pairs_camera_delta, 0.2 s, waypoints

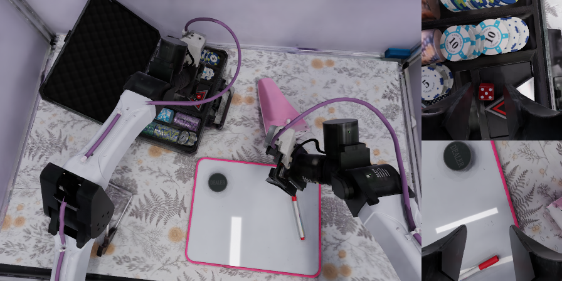R 147 70 639, -68 -3 73, 39 -86 33, 50. L -61 -166 768, 31 -39 87, 90 41 -13, 33. Camera 759, 0 -28 -96

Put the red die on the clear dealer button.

R: position x=-15 y=-17 z=-14 rotation rx=+6.0 ry=-6.7 rz=-4.3 grip=+1 | L: position x=-2 y=+2 z=+8 rotation rx=-0.7 ry=-0.5 rz=+0.1 grip=-1
